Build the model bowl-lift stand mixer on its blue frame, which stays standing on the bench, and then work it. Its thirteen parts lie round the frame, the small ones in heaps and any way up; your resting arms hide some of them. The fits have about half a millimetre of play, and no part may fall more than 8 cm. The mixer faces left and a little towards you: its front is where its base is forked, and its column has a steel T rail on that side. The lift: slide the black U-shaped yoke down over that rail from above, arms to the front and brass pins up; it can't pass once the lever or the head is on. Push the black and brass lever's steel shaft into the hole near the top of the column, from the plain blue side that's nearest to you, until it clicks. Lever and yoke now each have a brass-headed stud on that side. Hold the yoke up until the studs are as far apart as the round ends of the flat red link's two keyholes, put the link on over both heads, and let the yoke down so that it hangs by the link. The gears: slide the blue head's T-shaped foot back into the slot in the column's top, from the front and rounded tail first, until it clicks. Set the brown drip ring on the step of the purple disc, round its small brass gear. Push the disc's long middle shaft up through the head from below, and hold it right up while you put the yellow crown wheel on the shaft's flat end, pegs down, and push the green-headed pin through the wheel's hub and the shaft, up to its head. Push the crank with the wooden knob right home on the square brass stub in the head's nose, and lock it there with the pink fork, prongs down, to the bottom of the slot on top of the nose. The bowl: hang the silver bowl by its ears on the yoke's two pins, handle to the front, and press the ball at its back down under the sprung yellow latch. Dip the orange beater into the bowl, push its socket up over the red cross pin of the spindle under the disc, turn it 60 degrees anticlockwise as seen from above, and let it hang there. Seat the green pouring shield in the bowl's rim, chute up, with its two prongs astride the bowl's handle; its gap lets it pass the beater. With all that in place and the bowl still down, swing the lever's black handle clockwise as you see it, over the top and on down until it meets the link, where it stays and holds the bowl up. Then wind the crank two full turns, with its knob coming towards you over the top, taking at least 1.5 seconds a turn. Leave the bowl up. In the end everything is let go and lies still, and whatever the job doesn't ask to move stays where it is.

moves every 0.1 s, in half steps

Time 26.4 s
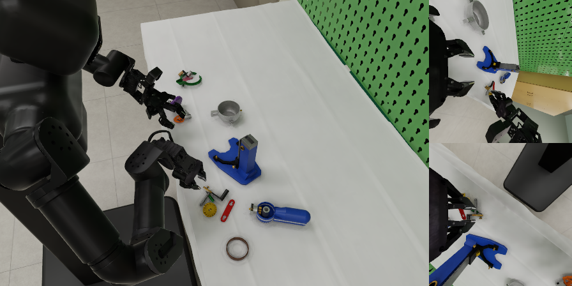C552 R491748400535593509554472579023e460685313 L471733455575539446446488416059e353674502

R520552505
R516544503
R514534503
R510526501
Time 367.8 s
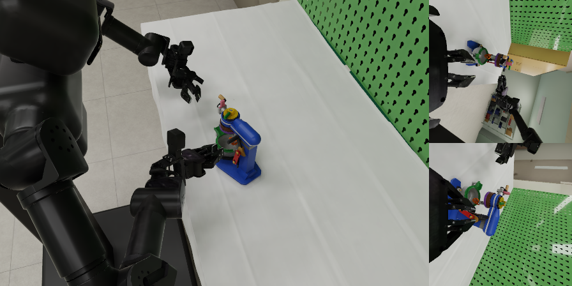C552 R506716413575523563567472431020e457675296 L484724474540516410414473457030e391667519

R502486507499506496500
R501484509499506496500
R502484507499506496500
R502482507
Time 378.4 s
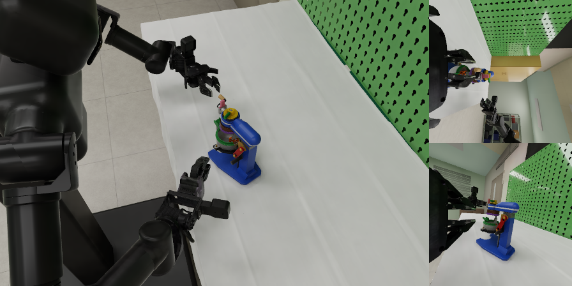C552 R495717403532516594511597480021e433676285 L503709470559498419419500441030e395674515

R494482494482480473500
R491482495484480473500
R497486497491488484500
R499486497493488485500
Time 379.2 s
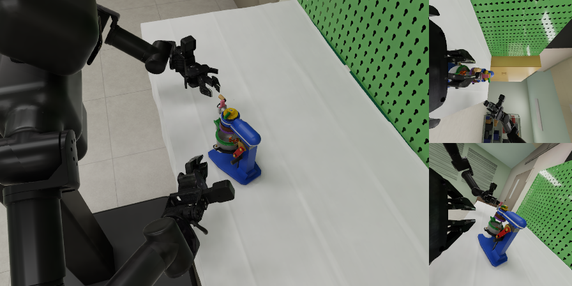C552 R492713401516527595543585469021e440667281 L503709470559498419419500441030e395674515

R497486497489486482500
R498490499495492490500
R502494501
hold
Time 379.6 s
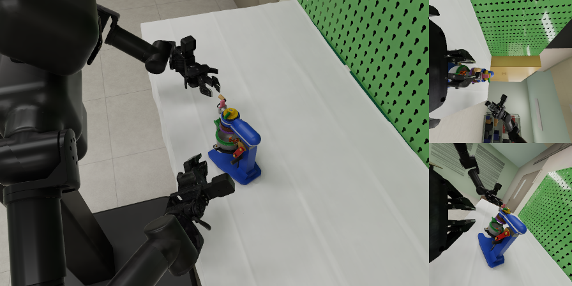C552 R491712401514529595549581468021e441665280 L503709470559498419419500441030e396674514

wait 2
L509500486
L517498474
L519496470
L510498482
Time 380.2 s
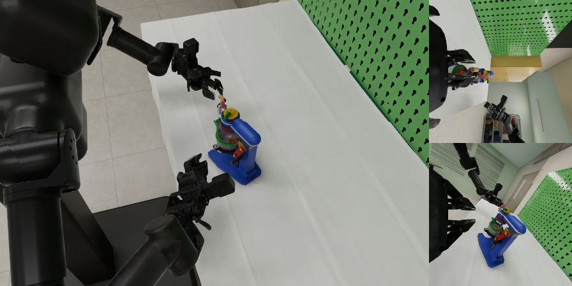C552 R492711401514529595549581468021e441665280 L506709465559498419419500441030e397675513

L509498486
L511500487
L509498486
L508500488
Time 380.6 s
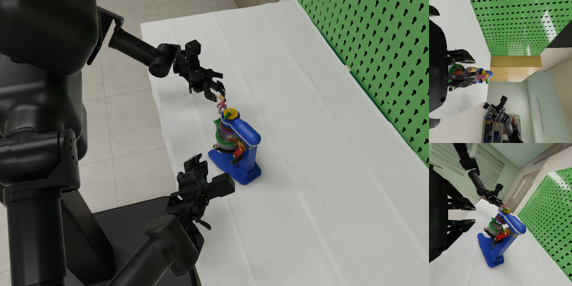C552 R492711401514529595549581468021e441665280 L507709463559498419419500441030e398676513

L505500491
L507500492
L508500490
L508500490
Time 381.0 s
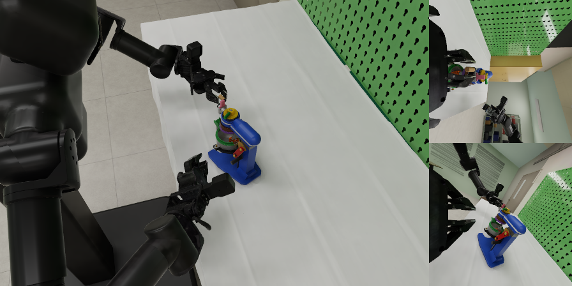C552 R492711401514529595549581468021e441665280 L509709461559498419419500441030e399677512

L504500495500500500475
L501500498500500500475
L500500500500500500485
L500500500500500500494
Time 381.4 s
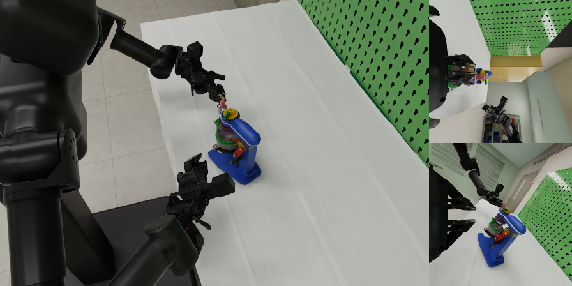C552 R492711401514529595549581468021e441665280 L509709461559498419419500441012e400677512

L500500500500500500494
L500500500500500500494
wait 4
L493490496
L484478490
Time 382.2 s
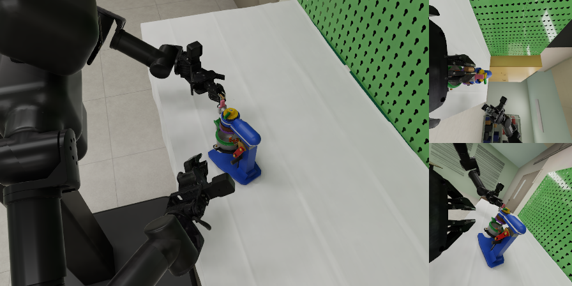C552 R492711401514529595549581468021e441665280 L508707460559498419419500441012e399676513

L476480483
L472488482
L471498479
L469506479
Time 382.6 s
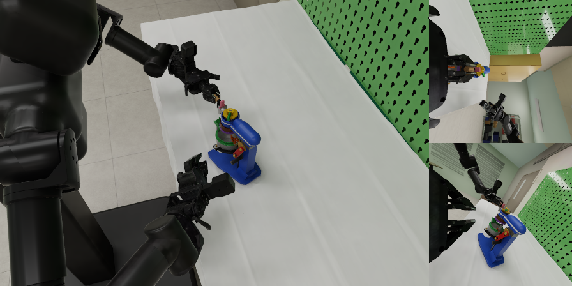C552 R492711401514529595549581468021e441665280 L504705456559498419419500441012e395674515

L473518480
L474526483
L483534488
L488542492
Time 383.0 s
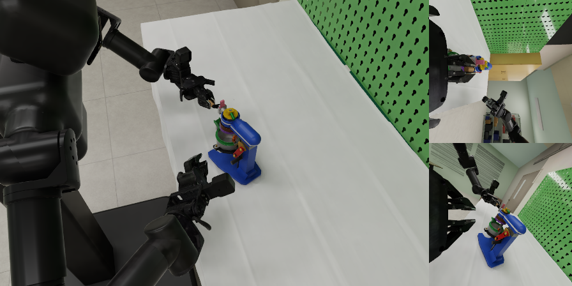C552 R492711401514529595549581468021e441665280 L500710454559497419419501441013e394675514

L498542499
L507540504
L517532512
L522526516
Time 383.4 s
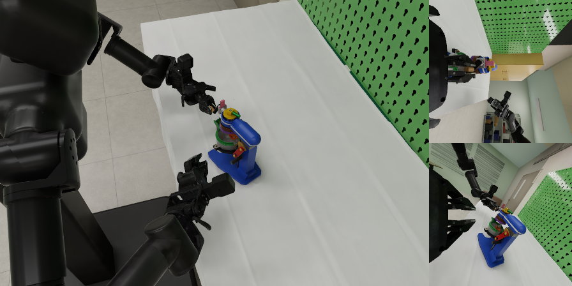C552 R492711401514529595549581468021e441665280 L501717455559498419419500441013e396680510

L525516519
L529508521
L531498521
L530488523
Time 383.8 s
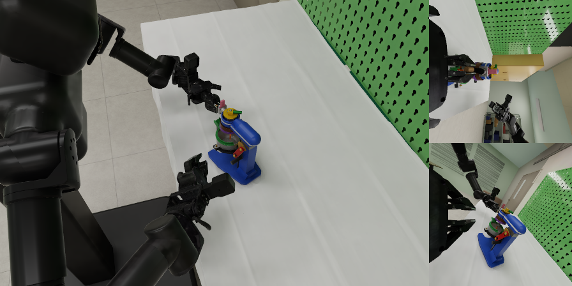C552 R492711401514529595549581468021e441665280 L506718458559498419419500441013e400681508

L525478519
L522472516
L511466510
L506462506
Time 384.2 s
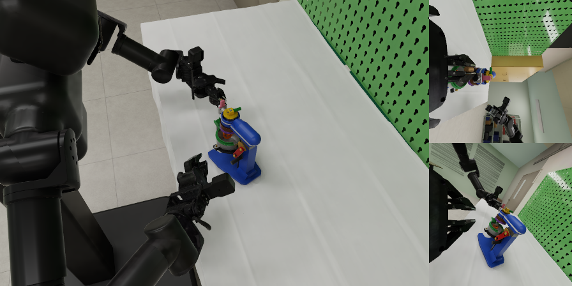C552 R492711401514529595549581468021e441665280 L509713461559498419419499441013e401679510

L496462499
L489464494
L483470488
L478478484
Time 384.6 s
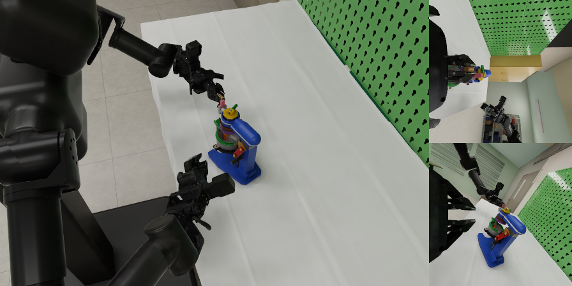C552 R492711401514529595549581468021e441665280 L507706459559498419419500441013e398675513

L472488482
L469496479
L469506479
L471516479
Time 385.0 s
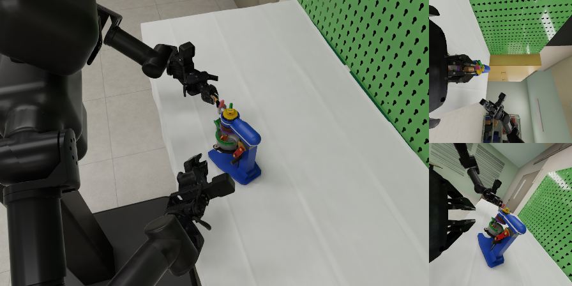C552 R492711401514529595549581468021e441665280 L502706456559497419419501441013e395674515

L476526483
L481534487
L490540492
L497542497
